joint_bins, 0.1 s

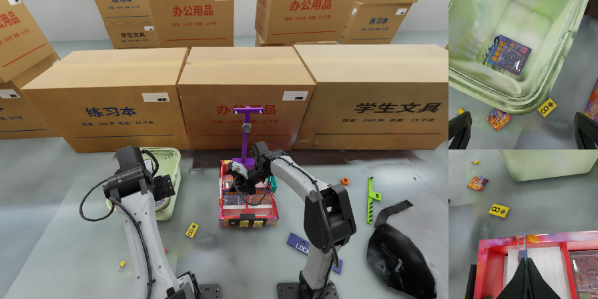R joints 19 107 86 -56 -50 -60, 327 45 159, -11 77 -63, 98 -1 -19, 2. L joints 24 73 87 -78 1 2, 248 311 273, 42 17 -89, 38 -93 0, 94. Camera -71 69 822, 68 1 -73, -1 -100 -2

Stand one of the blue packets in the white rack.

128 127 128 128 127 129 0 128 128 128 128 128 128 245
